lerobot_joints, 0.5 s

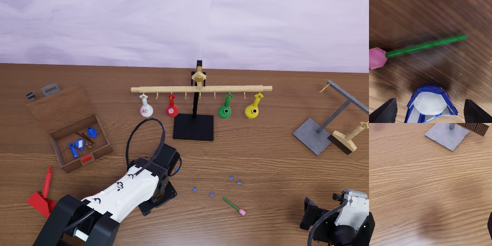R joints -18 24 28 -43 -5 -4, 203 -299 184, 76 -15 -63, -20 -98 0, 96. L joints -27 101 52 -42 0 -60, 245 129 25, -1 0 -100, 55 -83 0, 62. Camera 66 59 849, 47 -1 -88, 1 -100 2
{"right_j1.pos": -17.8, "right_j2.pos": 24.4, "right_j3.pos": 28.4, "right_j4.pos": -42.8, "right_j5.pos": -4.5, "right_j6.pos": -3.7, "right_grip.pos": 99, "left_j1.pos": -27.2, "left_j2.pos": 101.2, "left_j3.pos": 51.9, "left_j4.pos": -41.8, "left_j5.pos": 0.3, "left_j6.pos": -59.7, "left_grip.pos": 64}

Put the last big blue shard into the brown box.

{"right_j1.pos": -17.8, "right_j2.pos": 24.4, "right_j3.pos": 28.4, "right_j4.pos": -42.8, "right_j5.pos": -4.5, "right_j6.pos": -3.7, "right_grip.pos": 99, "left_j1.pos": -27.4, "left_j2.pos": 100.1, "left_j3.pos": 52.6, "left_j4.pos": -43.8, "left_j5.pos": -0.2, "left_j6.pos": -59.8, "left_grip.pos": 0}
